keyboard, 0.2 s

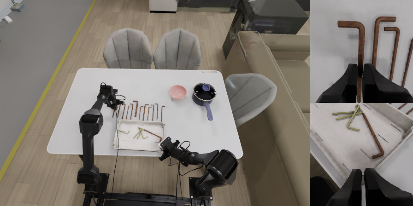R 51 992 341, -48 72 50, 72 0 70, 2. L -289 1004 635, 1 100 5, 100 0 -9, 6. Camera 1045, 0 83 56, 100 0 0

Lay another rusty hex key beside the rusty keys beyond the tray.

L> f5 k1 x6
